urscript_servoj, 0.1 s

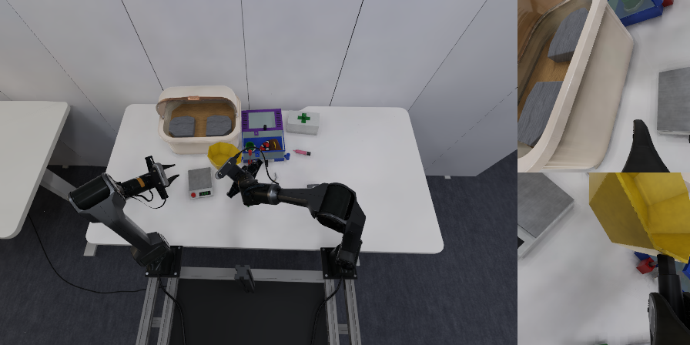R joints 67 106 -68 -58 42 55, 286 37 174, 65 18 -74, 63 -67 39, 15. L joints 37 101 -30 94 -60 17, 311 306 137, 64 -59 -49, -74 -31 -60, 35. Camera -175 -42 1079, 45 2 -89, 1 -100 -2
servoj([1.1631, 1.8533, -1.1805, -1.0186, 0.7388, 0.9550]) # right
rq_move(217) # right
servoj([0.6542, 1.7632, -0.5195, 1.6364, -1.0449, 0.3052]) # left
rq_move(165) # left

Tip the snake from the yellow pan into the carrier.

servoj([1.2749, 2.1085, -1.3009, -1.2474, 0.8348, 1.0070]) # right
rq_move(255) # right
rq_move(162) # left
